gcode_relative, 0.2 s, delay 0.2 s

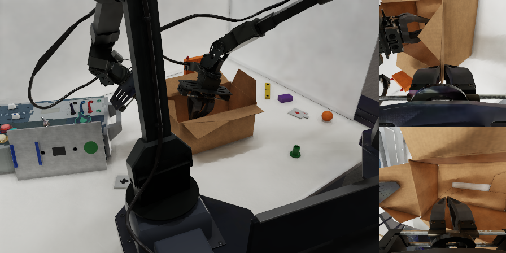R 319 97 86, 4 34 -94, 4 -94 -34, 0. L 362 189 147, 25 -67 -70, 3 73 -68, 2. Camera -395 415 586, 76 -33 -56, -39 -92 0

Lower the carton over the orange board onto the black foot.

T1 G91 G1 X-0.9 Y-30.2 Z31.1 A3.9 B-1.7 C-1.7 S0.0
T2 G91 G1 X0.0 Y0.0 Z0.0 A0.0 B0.0 C0.0 S0.0
